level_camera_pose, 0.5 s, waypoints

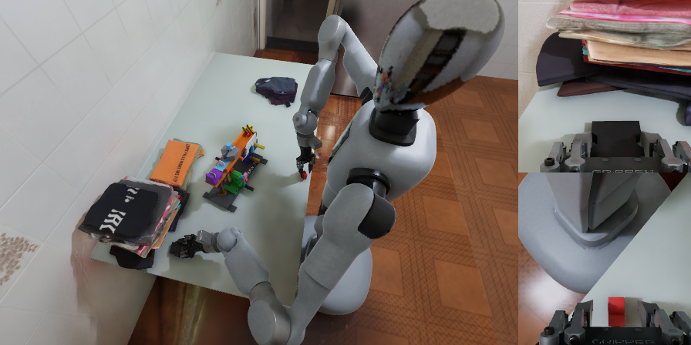R 233 993 677, 12 96 -24, -90 0 -44, 44. L -362 1029 316, -86 51 7, 8 0 100, 48. Camera 1041, 0 82 57, 100 0 0
R558748419512596476410500456044 L410757329414551507508500600048

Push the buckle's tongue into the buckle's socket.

R558752418512597477410500456044 L410758329414550506508501600004
